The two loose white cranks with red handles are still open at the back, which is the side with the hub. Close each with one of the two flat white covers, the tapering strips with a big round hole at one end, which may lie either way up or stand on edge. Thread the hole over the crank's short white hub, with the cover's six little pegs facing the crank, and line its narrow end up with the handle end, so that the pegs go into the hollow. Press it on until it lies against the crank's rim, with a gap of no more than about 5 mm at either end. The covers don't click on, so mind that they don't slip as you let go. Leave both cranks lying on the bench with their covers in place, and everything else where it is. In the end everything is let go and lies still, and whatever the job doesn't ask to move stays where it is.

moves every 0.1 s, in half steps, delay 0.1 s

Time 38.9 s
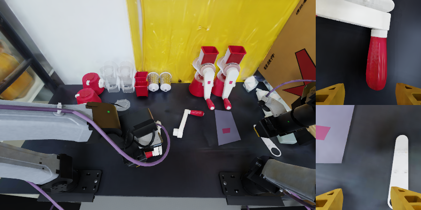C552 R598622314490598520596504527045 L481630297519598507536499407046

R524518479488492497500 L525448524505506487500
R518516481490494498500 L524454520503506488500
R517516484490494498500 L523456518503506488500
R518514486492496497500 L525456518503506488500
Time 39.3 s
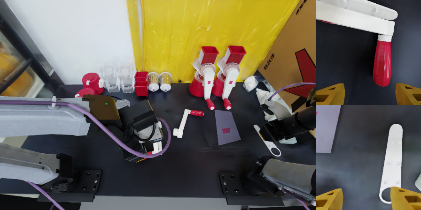C552 R602624311493598517595502531045 L482626299520598508535500407046

R519516488492496497500 L525456518505506487500
R519516488493498499500 L527456517504506485500
R512516488491500499500 L526460515503506486500
R507514491492500501500 L525464513503506486500
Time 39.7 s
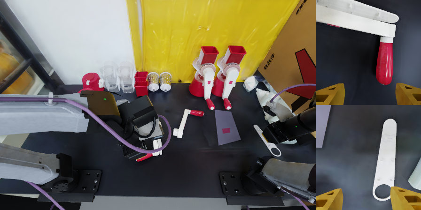C552 R605624310496599517595499533045 L482624300520598508535501406046

R501512493493500503500 L524468511503504486500
R499512494493500503500 L525472507503504486500
R499512492493502503500 L525472507503504486500
R499512492493502503500 L525472507503504486500
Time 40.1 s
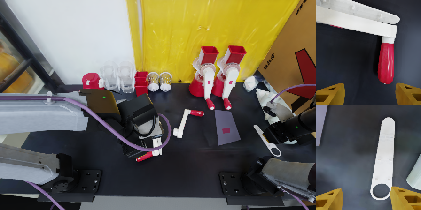C552 R605624310496599516594498533045 L482623301521597509534501406046

R499510494493502503500 L523474508502504488500
R500506496 L517482504501504491500
L512492502
L504500498
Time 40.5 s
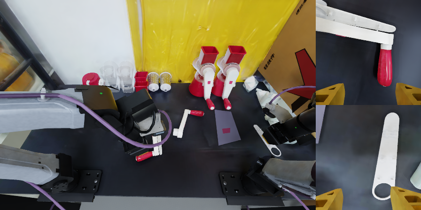C552 R605626309495599513594501533045 L485620302525596509533500406046

hold
hold
hold
L507502506496484502511
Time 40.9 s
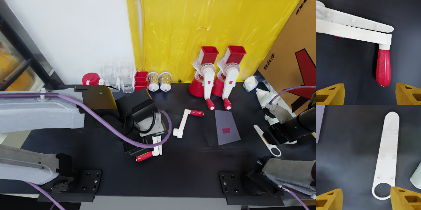C552 R605626309495599513594500533045 L485620301525596508532500405046

L511502510491470504511
L515502515487456506506
L512510519483448512500
L504518514480444515500
